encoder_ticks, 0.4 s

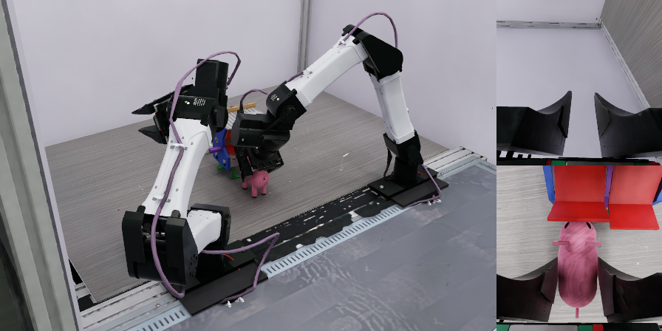R joints 72 112 77 -41 43 73, 207 45 50, 69 -5 -72, -8 -100 -2, 52. L joints -47 22 47 -53 -54 61, 180 341 294, 95 16 -26, -24 -15 -96, 35. Camera -726 720 745, 71 -50 -50, -58 -82 0
2869,3327,2921,1578,2536,2874,52,1512,2296,2582,1449,1433,2741,35

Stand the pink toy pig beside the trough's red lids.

2850,3331,2920,1600,2537,2846,11,1512,2296,2582,1449,1433,2741,35
